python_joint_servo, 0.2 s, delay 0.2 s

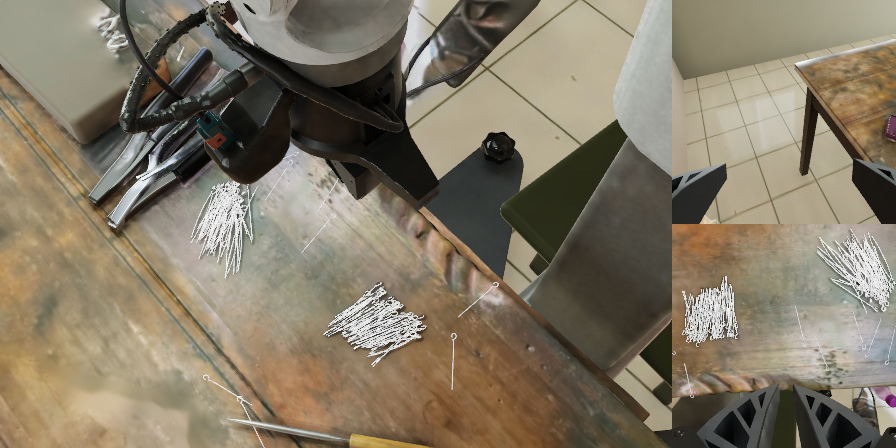R joints 8 -30 -38 -141 162 4 -69, 167 -154 97, -10 1 -99, -6 -100 0, 9. L joints 130 -63 -167 -127 -15 48 -82, 254 423 289, 76 -30 -58, -37 -93 -1, 90. Camera 356 36 538, -30 -34 -89, -75 66 0
right.servo_j([0.134, -0.529, -0.672, -2.465, 2.829, 0.068, -1.197])
right.gripper.move(0.009)
left.servo_j([2.274, -1.105, -2.920, -2.223, -0.269, 0.844, -1.438])
left.gripper.move(0.090)

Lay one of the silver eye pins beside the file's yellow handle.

right.servo_j([0.028, -0.852, -0.633, -2.354, 2.723, 0.127, -1.137])
